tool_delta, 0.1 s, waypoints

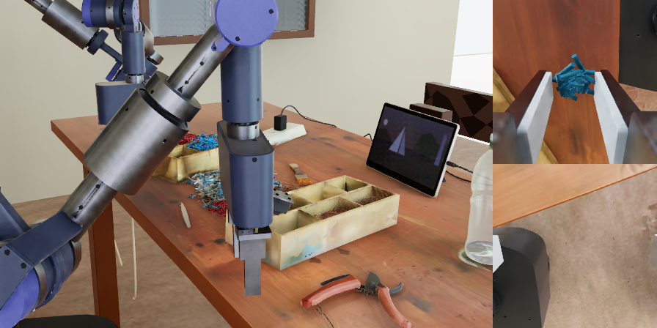R 2 342 659, 3 100 1, 15 1 -99, 90. L -234 381 1234, 0 100 0, -92 0 -40, 25. Camera 452, 0 30 95, 100 -1 0

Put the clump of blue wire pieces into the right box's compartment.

R499497502 L500500500500500499496
